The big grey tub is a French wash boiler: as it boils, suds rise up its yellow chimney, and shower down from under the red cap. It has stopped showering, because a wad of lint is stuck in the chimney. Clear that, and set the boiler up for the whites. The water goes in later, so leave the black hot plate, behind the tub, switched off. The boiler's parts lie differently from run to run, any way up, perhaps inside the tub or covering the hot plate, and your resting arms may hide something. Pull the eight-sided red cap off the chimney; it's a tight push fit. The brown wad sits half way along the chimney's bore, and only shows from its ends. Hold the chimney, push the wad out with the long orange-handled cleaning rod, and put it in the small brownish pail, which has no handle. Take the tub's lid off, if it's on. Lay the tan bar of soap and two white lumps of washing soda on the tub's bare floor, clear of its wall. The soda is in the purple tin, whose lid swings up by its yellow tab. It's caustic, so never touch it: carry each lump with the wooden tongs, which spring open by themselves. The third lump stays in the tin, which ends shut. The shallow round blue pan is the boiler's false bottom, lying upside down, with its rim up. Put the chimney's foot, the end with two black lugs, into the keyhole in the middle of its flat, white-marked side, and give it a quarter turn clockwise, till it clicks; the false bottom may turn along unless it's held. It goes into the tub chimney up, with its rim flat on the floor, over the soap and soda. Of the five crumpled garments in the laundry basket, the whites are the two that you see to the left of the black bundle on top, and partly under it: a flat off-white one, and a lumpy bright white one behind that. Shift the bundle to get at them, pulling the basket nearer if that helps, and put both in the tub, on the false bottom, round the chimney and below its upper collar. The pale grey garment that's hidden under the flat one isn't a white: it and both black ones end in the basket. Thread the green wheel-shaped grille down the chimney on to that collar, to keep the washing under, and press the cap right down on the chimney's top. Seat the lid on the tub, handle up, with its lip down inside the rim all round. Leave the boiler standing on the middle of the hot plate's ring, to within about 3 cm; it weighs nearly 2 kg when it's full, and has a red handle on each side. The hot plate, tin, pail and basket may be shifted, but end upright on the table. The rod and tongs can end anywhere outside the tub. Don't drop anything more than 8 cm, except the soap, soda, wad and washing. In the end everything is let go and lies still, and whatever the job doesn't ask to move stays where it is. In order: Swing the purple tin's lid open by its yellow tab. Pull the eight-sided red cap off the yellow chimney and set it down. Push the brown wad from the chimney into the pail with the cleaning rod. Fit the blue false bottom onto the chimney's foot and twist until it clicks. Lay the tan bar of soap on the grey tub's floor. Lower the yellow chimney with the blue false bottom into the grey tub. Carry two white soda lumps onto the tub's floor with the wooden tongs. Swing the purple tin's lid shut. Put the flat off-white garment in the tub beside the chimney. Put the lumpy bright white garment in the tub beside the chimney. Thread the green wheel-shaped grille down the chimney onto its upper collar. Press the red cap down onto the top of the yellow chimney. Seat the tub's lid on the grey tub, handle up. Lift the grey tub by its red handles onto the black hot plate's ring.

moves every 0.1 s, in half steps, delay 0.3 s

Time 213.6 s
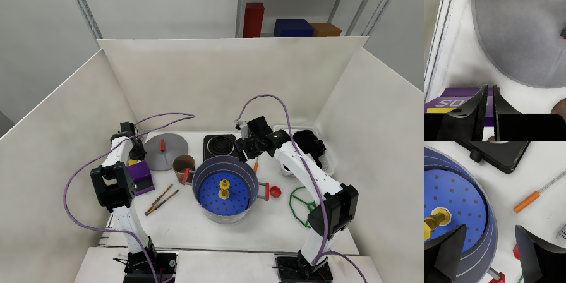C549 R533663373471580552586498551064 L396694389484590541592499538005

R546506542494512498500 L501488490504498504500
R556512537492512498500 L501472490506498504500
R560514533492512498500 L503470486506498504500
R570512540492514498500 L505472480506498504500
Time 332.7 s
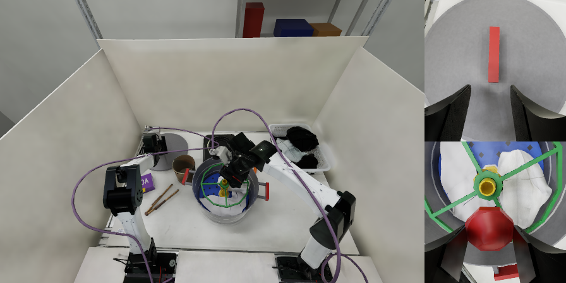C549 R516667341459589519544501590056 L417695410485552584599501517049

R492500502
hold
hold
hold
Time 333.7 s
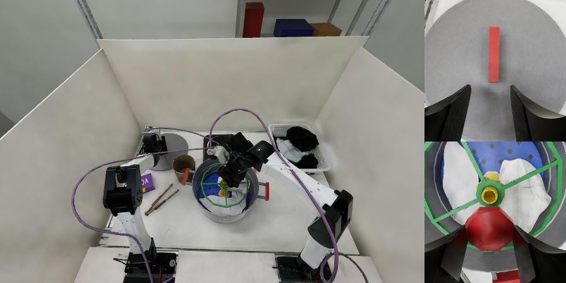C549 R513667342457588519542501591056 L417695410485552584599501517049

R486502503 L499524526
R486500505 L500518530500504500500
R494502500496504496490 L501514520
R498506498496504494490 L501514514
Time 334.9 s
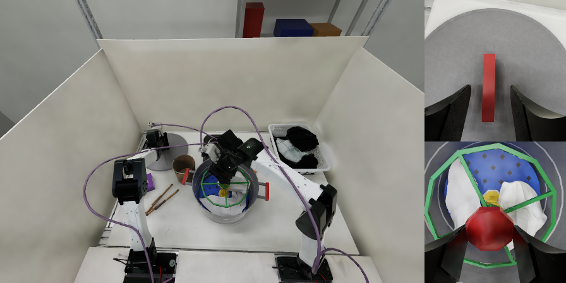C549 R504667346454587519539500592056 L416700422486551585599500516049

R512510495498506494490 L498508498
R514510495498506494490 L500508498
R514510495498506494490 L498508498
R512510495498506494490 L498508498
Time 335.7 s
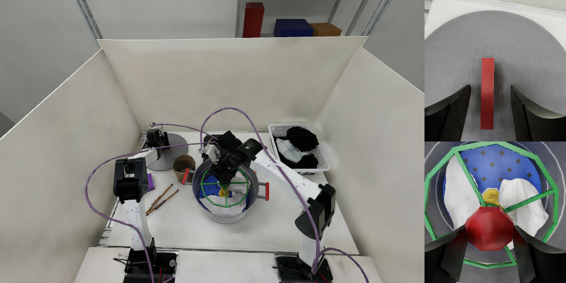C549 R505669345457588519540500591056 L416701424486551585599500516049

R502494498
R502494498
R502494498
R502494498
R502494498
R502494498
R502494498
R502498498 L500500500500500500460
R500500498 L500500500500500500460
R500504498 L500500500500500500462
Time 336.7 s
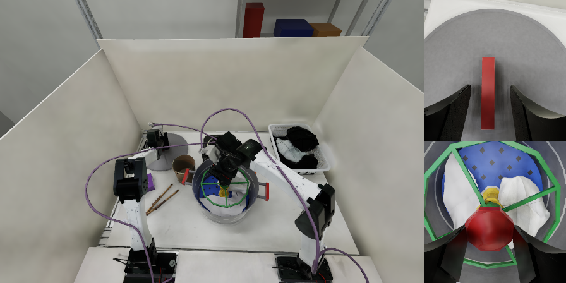C549 R506670345458589519541501591056 L416702424487552585599501515049

R498506500 L500500500500500500485
R498508502 L500500500500500500486
R494508504 L500500500500500500486
R494508504
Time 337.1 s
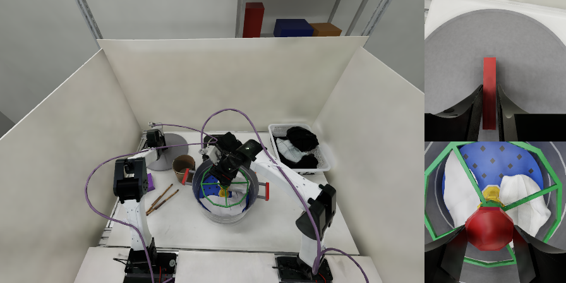C549 R506670345458589518541501591056 L416702424487552585599501515015

R490508508
R490504508504500504490
R490502508
R490502508 L500484500
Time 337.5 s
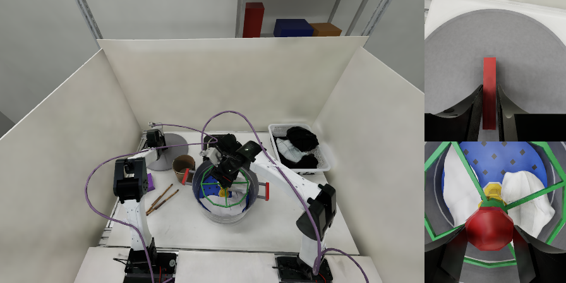C549 R507672344459590517541502591056 L416702424487552585599501515015

R490502508 L500472500
R490502508 L500462500
R490502508 L500454500
R490502508 L500450500
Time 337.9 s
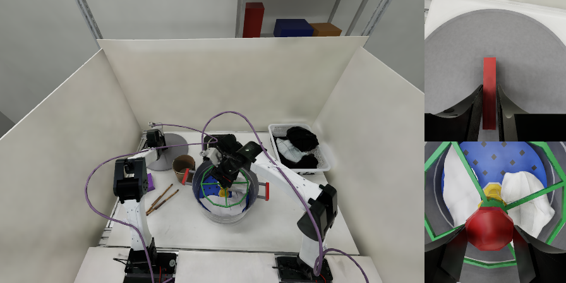C549 R507672344459590517541501591056 L416702424487552585599501515015

R490504508 L500446500
R494504506 L500442500
R496504504 L500436500
R498506502 L500432500
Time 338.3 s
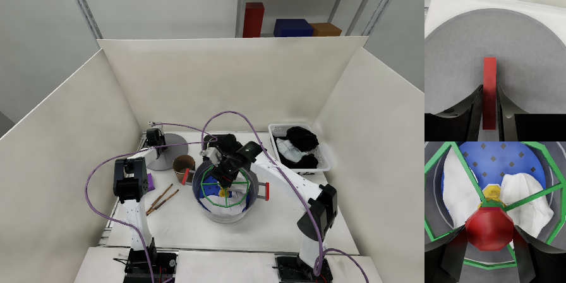C549 R506672344458589518541501591056 L416701423487554583599501515015

R498506502 L500430502506500502490
R500506502 L500430502508500502490
R500506500 L500432502508500502490
R500506500 L500432502510500501490
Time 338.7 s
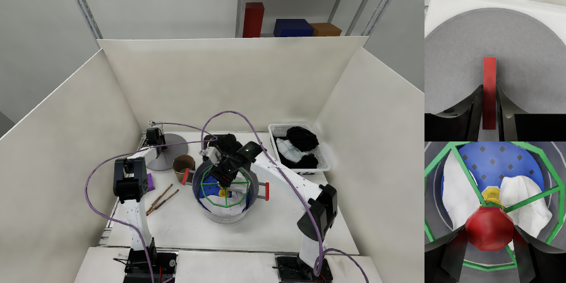C549 R506671345457588519541500591056 L416701423487555582599501515015

R500506500 L500432502510500501490
R500504500 L500432502510500501490
L500434504510500501490
L499438512514500501490
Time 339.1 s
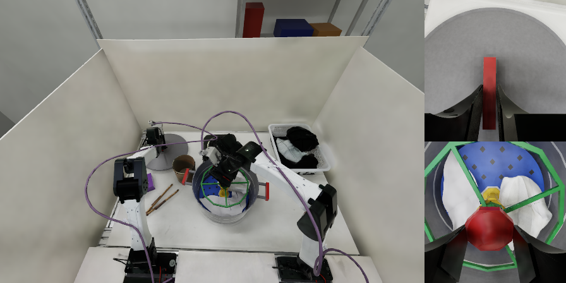C549 R506672345458589519541500591056 L416701423487556582599501515015

L499442520516500501490
L497448524518500501490
L499456524518500501490
L499466520514500501490
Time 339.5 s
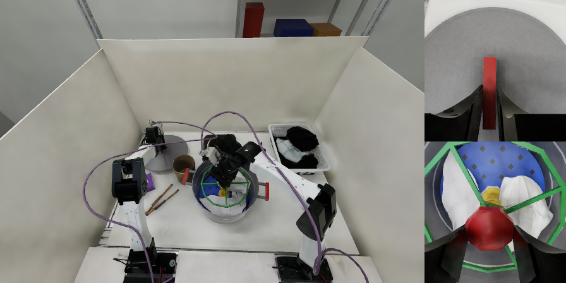C549 R506672345458589518541501591056 L416699420487559580599501515015

L499478516512500501490
L499488512508500502490
L500496508
hold
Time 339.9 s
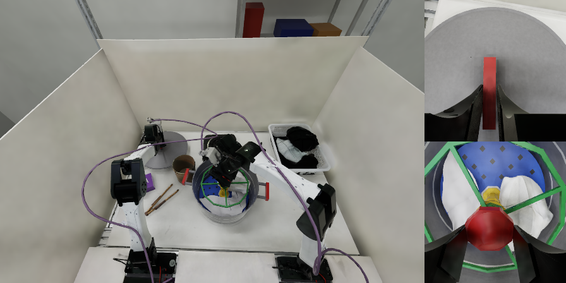C549 R506672345458589518541501591056 L416694422487555583599501515015

hold
L500506498
L500508498
L500508498
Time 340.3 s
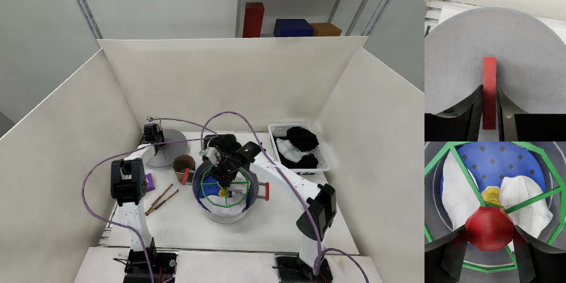C549 R506672345458589518541501591056 L416692424487552584599501515015

L500508498
L502508498
L502508498
L502506498
L500508498
L500506498
R502506500 L500506498
R502510498 L502506498
R504514498 L500506498
R504518498 L500506498
R504522498 L500506498
R504522498 L500506498
R504520500 L500506498
R508524496 L500506498
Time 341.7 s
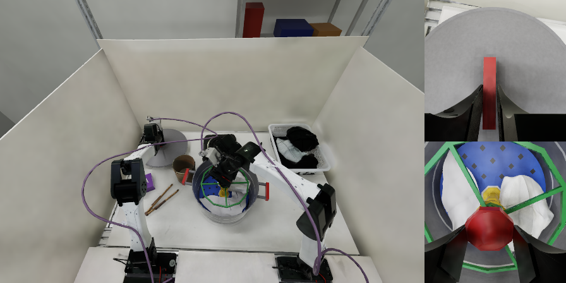C549 R506673345458589518541501591056 L416692424487552585599501515015

R506524496 L500506498
R506524498 L500506498
R506524498 L500506498
R506524496 L500506498
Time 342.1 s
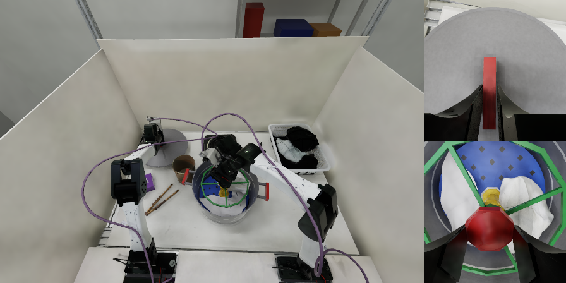C549 R506674345457588519541500591056 L416692424487552585599501515015

R506524496 L500506498
R506524496 L502506498
R506524496 L500506498
R506524496 L500506498
R506522496494500496490 L500506498
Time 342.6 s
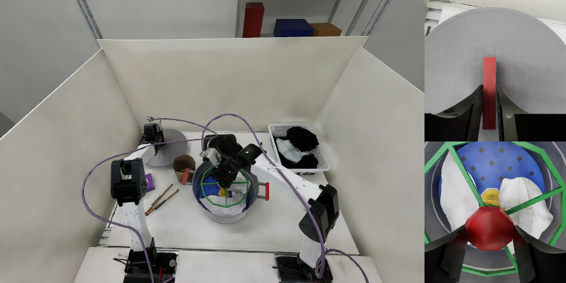C549 R506674345457588520541500591056 L416692424487552585599501515015

R506522496494500496490 L502504498
R508522496494500494490 L502506498
R508522494494500494490 L500504498
R510522493494500494490 L500504498
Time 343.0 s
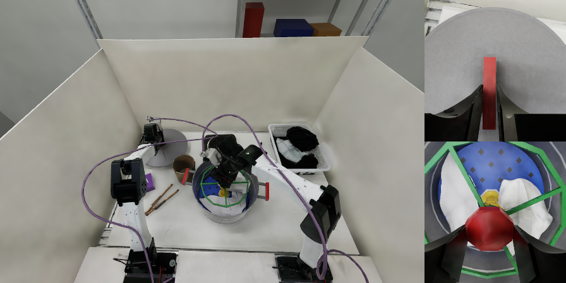C549 R505674345456587521541499591056 L416692424487552585599501515015

R510520493494500494490 L500504498
R506512498 L500504498
R504506500 L500504498
R504506498 L500504498
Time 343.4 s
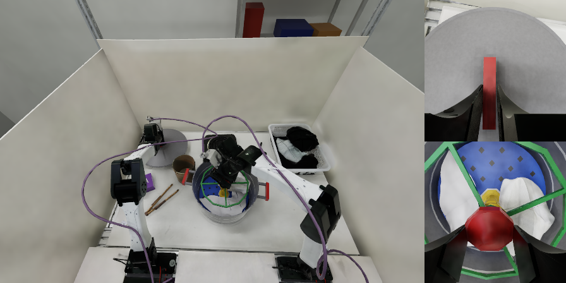C549 R506675345456588520541500591056 L416692424487552585599501515015

R502504498 L500504498
R502504498 L500504498
R502504498 L500504498
R504504496 L500504498
R504504496 L500504498
R504504496
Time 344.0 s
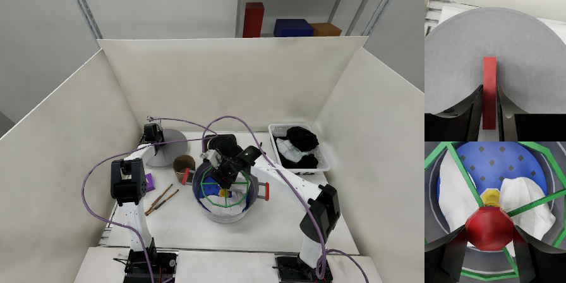C549 R506676345457588520541500591056 L416692424487552585599501515015

R504504496
R502504496
R504510496
R504516494
R506516494
R506522494
R508528494
R506528494
R506528492
R506528492496498496490
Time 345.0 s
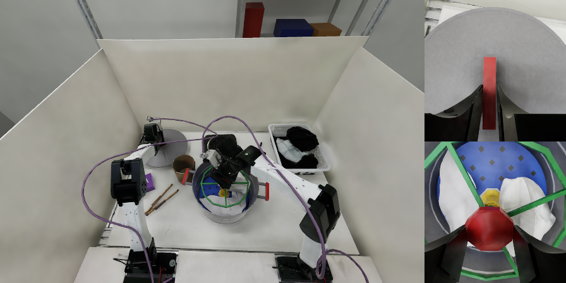C549 R506676345456588520541500591056 L416692424487552584599501515015

R506528492496500496490
R506528492496500496490
R506528492494500496490
R508528494494500494490
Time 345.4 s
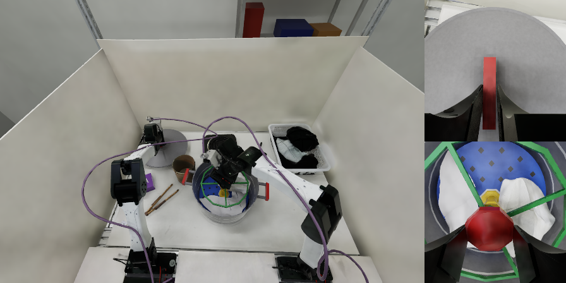C549 R506676345456587521541499591056 L416692423487552584599501515015

R508528494494500494490
R506528492494498494490
R506528492494498494490
R506528492494498494490
R506528492494498494490
R506528492494500494490
R506528492494500494490
R506528492494500494490
R506528494494500494490
R506528494494500494490
R506528494494500494490
R506518494494498494490
R506510494494498494490
R506504492494500494490
R506498492494500496490
R506498492496500496521
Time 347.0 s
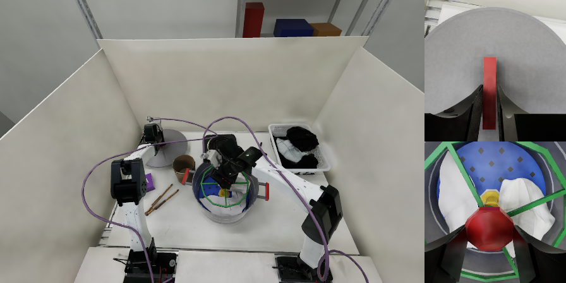C549 R506676345455587521541499591056 L416692423487552584599501515015

R506498494496500498521
R506498492498498498519
R498480502504498504500
R492466506508498510500
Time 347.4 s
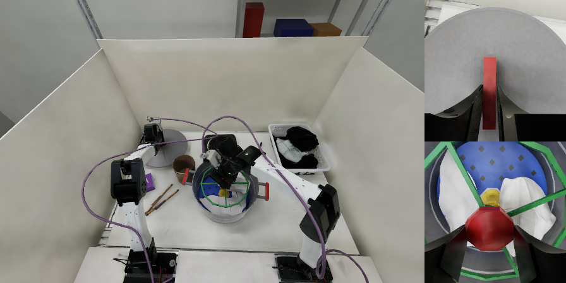C549 R506677344458589518541501591065 L416692423487552584599501515015

R490464507510500509500
R490464508511500511500
R490444508511500511500
R493424510510500509500
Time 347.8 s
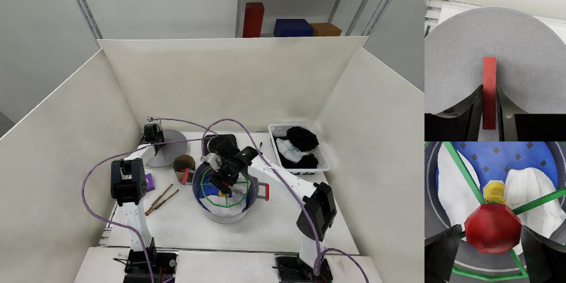C549 R508680343462591514541503591076 L416692423487552584599501515015

R490404508510498509500
R494398502506500508500
R512406495504506502500
R528416491500512496500
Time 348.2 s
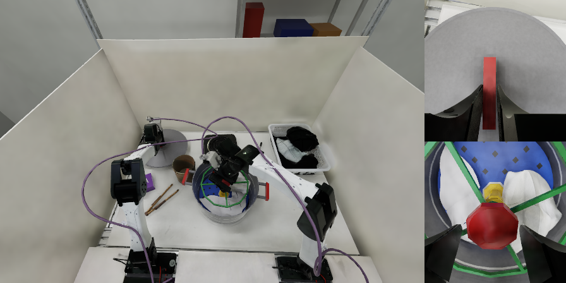C549 R507675344459590517541502591076 L416692423487552584599501515015

R554442489502526492460
R576466490505542490460
R594486491507552490469
R602482493514560493500
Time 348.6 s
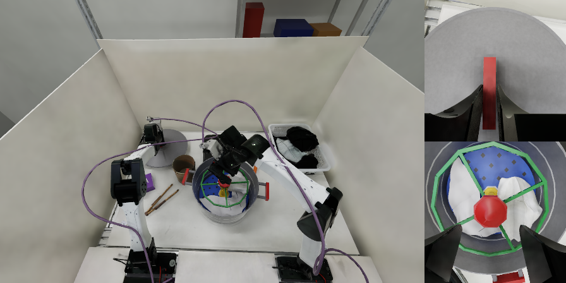C549 R506658344455586523542498591071 L416692423487552584599501515015

R596472499522562501500
R588472506526562505500
R585480510528562507500
R581484514530562508500
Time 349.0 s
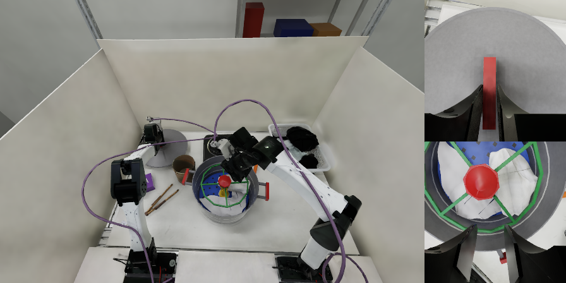C549 R519657341465588531559495580035 L416692423487552584599501515015

R581490514530564508500
R581490512533564510500
R581492512533564512500
R581494510535564514500
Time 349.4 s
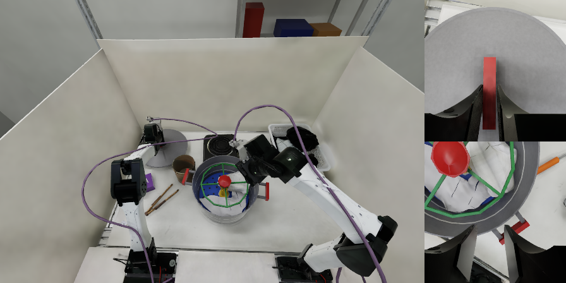C549 R533655338474584547578489562035 L416692423487552584599501515015

R581496510535562514500
R579500510535562516500
R579504510535562516500
R577506508535560516500
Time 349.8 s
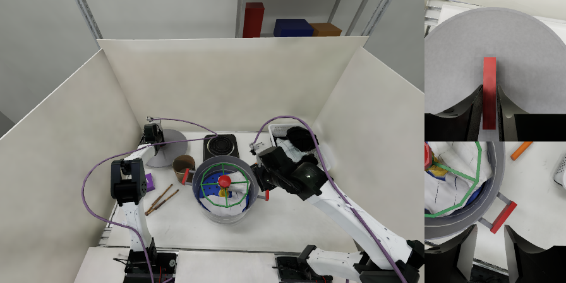C549 R545656335485577562591486539035 L416692423487552584599501515015

R555500513531548512500
R547498516529544513500
R541498518527540511500
R543506514524538509500
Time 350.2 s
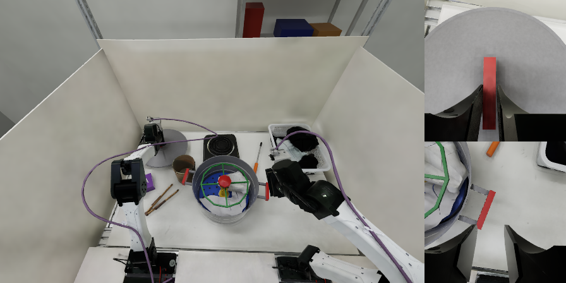C549 R557658332497569572598489514035 L416692423487552584599501515015

R541502510522534509500
R535498512520530509500
R531496512518528507500
R527500513516526505500
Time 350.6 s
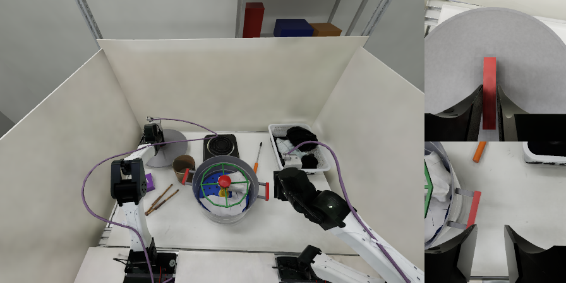C549 R562660331505563578600493500035 L416692423487552584599501515015

R525502513516524503500
R527502511516524503500
R527500511516522503500
R521496513514520503500
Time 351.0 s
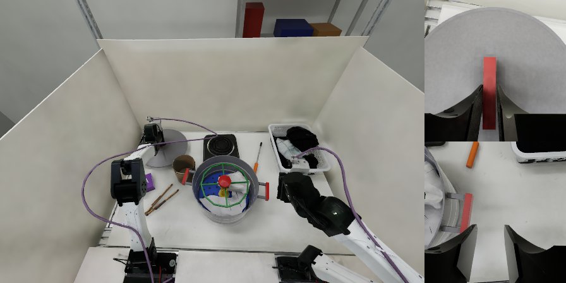C549 R566660330509559580600497491035 L416692423487552584599501515015

R515496513512516501500
R511496515508514502500
R509498514508512500500
R509496514508512500500
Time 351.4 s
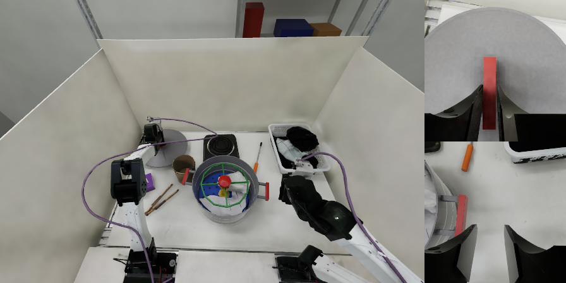C549 R568661330512556582599499486035 L416692423487552584599501515015

R509496514508510500500
R507498512506508500500
R504500508504506500500
R504500506
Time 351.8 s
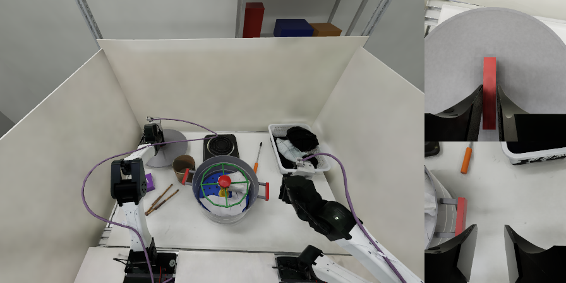C549 R568661330513555582599500484035 L416692423487552584599501515015

hold
hold
hold
hold
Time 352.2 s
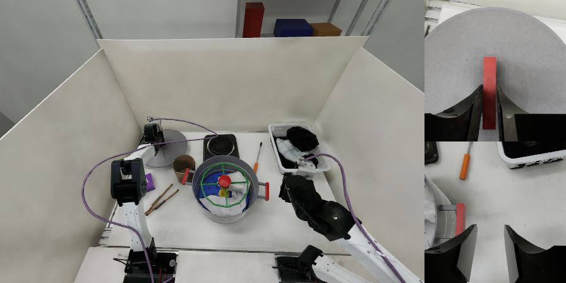C549 R569660331516552584598501480035 L416692423487552584599501515015

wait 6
L500468500
L500438500
L500400500
L500354506
L499356512510500499490
L500342508514500499490
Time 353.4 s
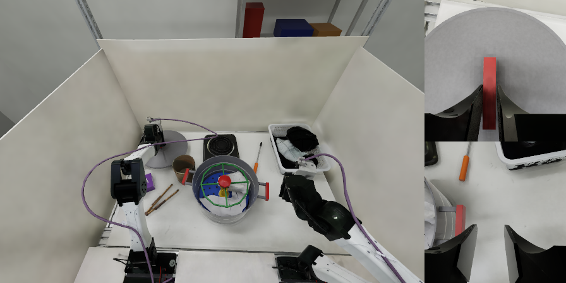C549 R569660332517552584598501480035 L416693422487555582599501515015

L500342498510500499490
L509336488506506500490
L509360488508506500490
L517360479508510500490
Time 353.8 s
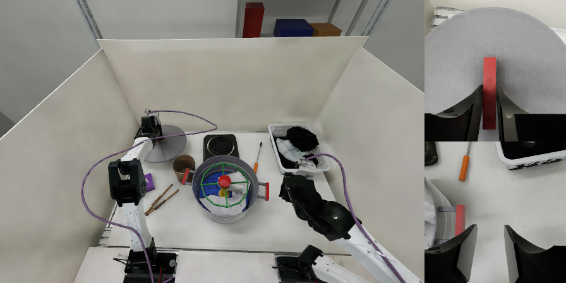C549 R569660332517552584598501480035 L416681424487555582599501515015

L540390458502522502490
L559400445500534502490
L561406445504536502490
L575408442508540502490
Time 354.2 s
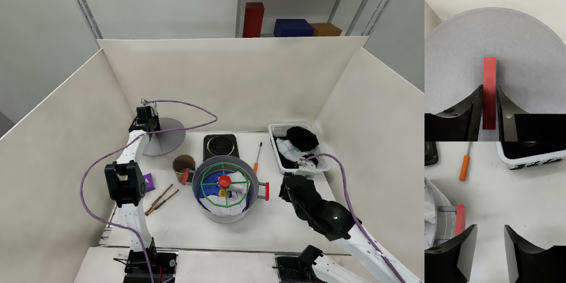C549 R569660332516552584598501480035 L416666424489554583599501513015

L587422439508542502490
L589446439504542500490
L593458439502544500490
L593462439500544500490
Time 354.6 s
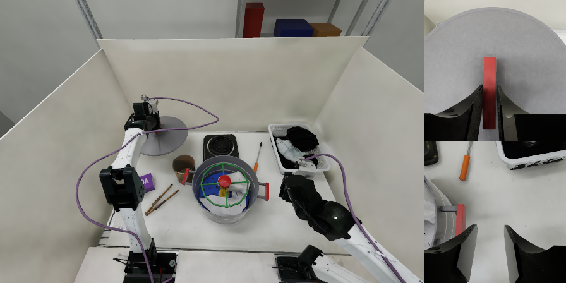C549 R569660332516552584598501480035 L422658418499555584600502500015

L589462437502542500490
L591458433502544500490
L593456431504544498490
L593456431504544498490
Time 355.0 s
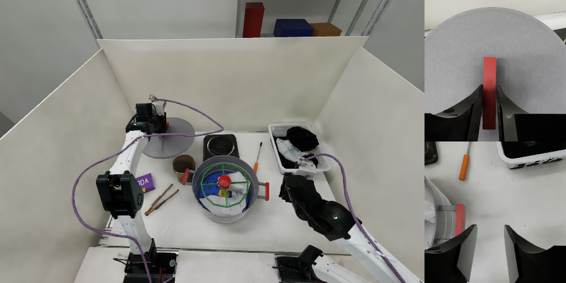C549 R569660331516552584598501480035 L434655411515555582598502481015

L593460429504544498490
L594464427502546498490
L590468425500544498490
L590470421500546496490
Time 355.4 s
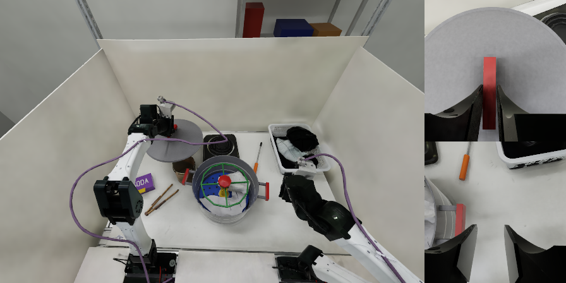C549 R569660331516552584598501480035 L446652404529555578593502464015

L590472419500546496490
L586474418498544496490
L588476415498546496490
L588476413498546496490
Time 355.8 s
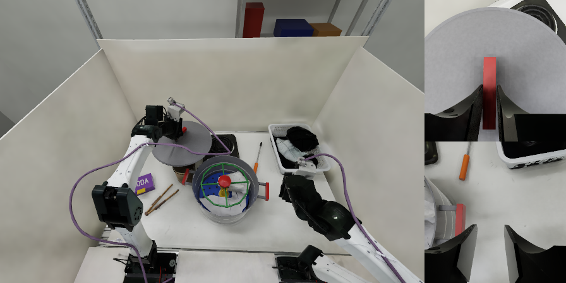C549 R569660331516552584598501480035 L459649396543555572585502447015

L584480412498546496490
L582480410498546496490
L581482406498548494490
L576484410496546494490
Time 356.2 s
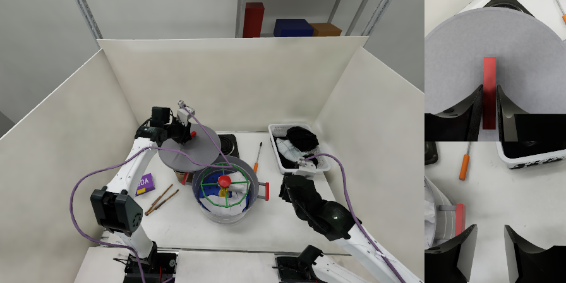C549 R569660331516552584598501480035 L470647387555556562574502433015

L575484406496546494490
L575486404496548494490
L569486406496546494490
L569486400496548494490
